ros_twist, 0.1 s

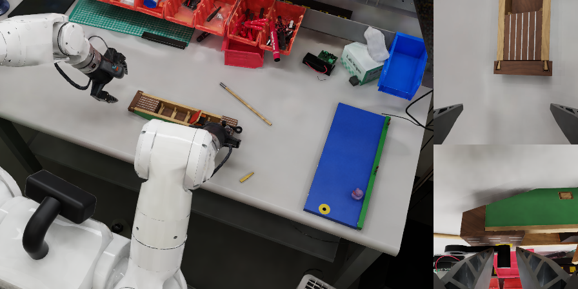R 547 -62 60, 78 12 -61, -15 99 1, 20. L 505 264 86, 33 -17 -93, -94 -17 -30, 81. Camera -101 -397 1181, 45 24 -86, 48 -88 0

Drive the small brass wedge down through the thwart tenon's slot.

right_twist: {linear: {x: -0.003, y: 0.001, z: -0.004}, angular: {x: 0.00, y: 0.00, z: 0.00}}
right_gripper: {position: 0.027}
left_twist: {linear: {x: 0.000, y: 0.000, z: 0.000}, angular: {x: 0.00, y: 0.00, z: 0.00}}
left_gripper: {position: 0.081}
